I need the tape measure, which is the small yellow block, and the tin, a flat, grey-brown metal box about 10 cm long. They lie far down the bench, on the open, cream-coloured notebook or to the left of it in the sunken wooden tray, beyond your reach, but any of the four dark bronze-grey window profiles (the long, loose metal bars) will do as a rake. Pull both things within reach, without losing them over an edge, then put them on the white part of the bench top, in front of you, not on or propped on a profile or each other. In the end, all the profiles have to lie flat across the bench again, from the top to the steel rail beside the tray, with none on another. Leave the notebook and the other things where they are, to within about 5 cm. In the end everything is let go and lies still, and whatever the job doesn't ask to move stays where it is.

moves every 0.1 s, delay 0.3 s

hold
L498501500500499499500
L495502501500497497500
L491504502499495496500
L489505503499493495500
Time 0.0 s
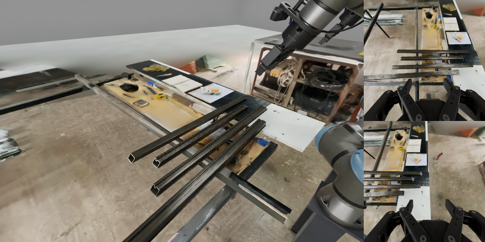C535 R679558505466588534573501569088 L566558401466587536573500568088

L486506503498491494500
L484507504498490493500
L481509506498489492500
L479511508497487492500
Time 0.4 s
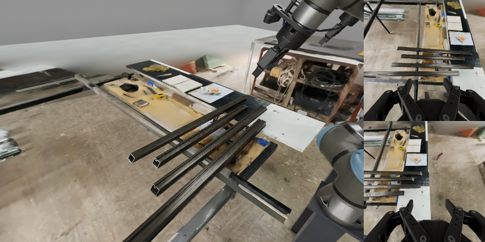C535 R679558505466588534573501569088 L563560402469589533568497573088

L477513511496485492500
L475516513495485492500
L474518516495484493500
L473521518494483494500
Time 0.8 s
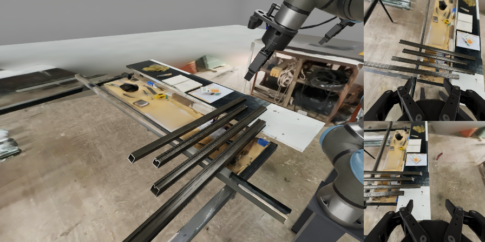C535 R679558505466588534573501569088 L556563404474593525556494583088

L473523522493482495500
L472526525493481495500
L472529529492481497500
L473532532492480498500
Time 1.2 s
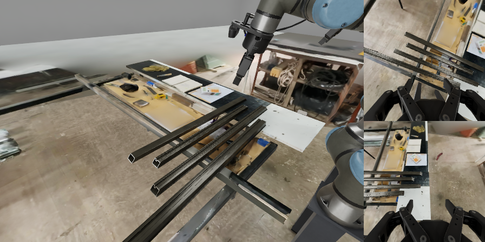C535 R679558505466588534573501569088 L547570410478597513536496593088

L475534536491481500500
L477536539491480502500
L480539542491481504500
L483541544491481506500
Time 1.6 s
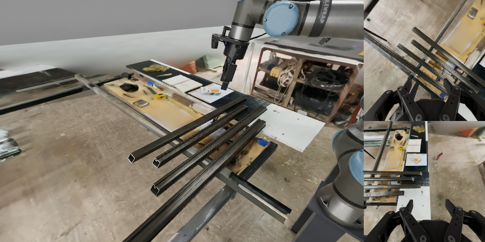C535 R679558505466588534573501569088 L537581421481598498512505599088

L486543546491482507500
L489545548492483509500
L492546548493484510500
L496547548493485512500
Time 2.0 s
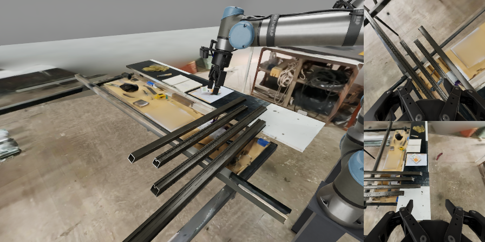C535 R679558505466588534573501569088 L530596436478596481487516598088

L500547548494486513500
L504548548495487514500
L506547546496488514500
L509546544497490514500
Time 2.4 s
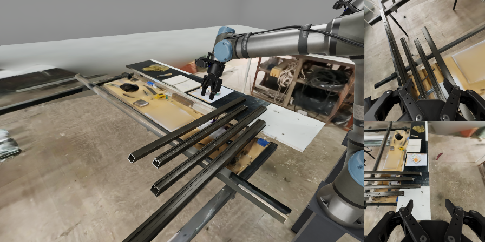C535 R679558505466588534573501569088 L527613454471590467465522591088

L511544541498491514500
L513542538499492514500
L514539535499493513500
L514536531500494512500
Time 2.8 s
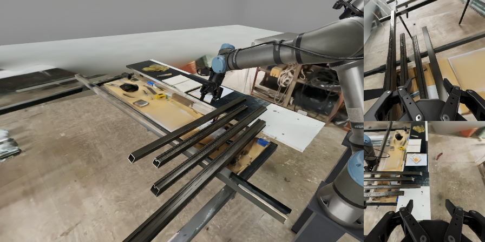C535 R679558505466588534573501569088 L530630470461582458448518583088

L514533528501495511500
L513530523501496510500
L512525520501497509500
L510520516501498507500
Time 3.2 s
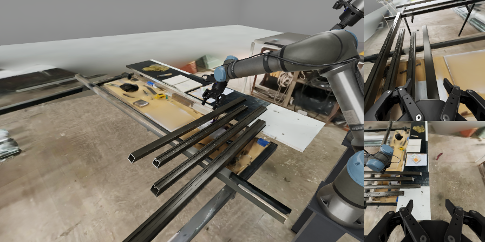C535 R679558505466588534573501569088 L535643483452574453438509578088

L508515512501499505500
L505510507500499503500
L502505503
hold
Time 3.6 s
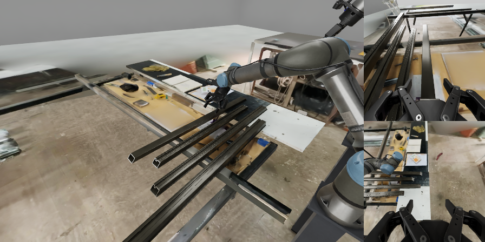C535 R679558505466588534573501569088 L539652490446569452435501576088

hold
hold
hold
hold
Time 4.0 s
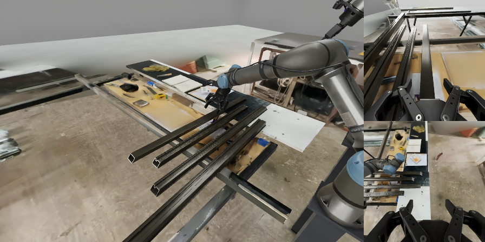C535 R679558505466588534573501569088 L540654491445568452434500575088

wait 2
L500504500500500500482
L500508500500500500482
L501511500500501500483
L501511499
L501508499
L500507499
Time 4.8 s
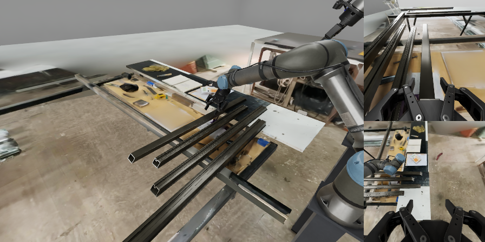C535 R679558505466588534573501569088 L540655491445568452434500576071

L500507499
L500508499
L500508499
L500507498
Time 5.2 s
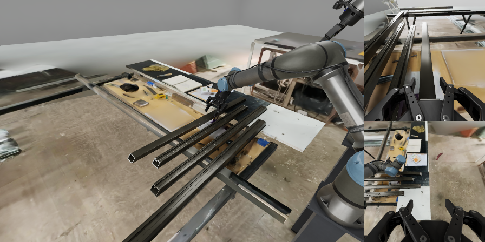C535 R679558505466588534573501569088 L540658491444568453435500576070

L501506498
L500505499
L500505499
L500505499
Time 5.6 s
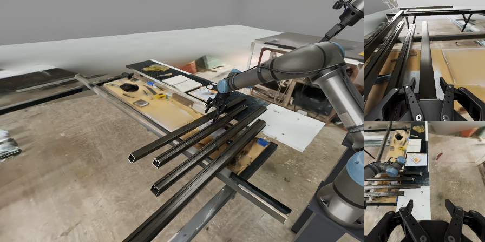C535 R679558505466588534573501569088 L540661491444568453435500576070

L500504499
L500504499
L500504499
L500503499
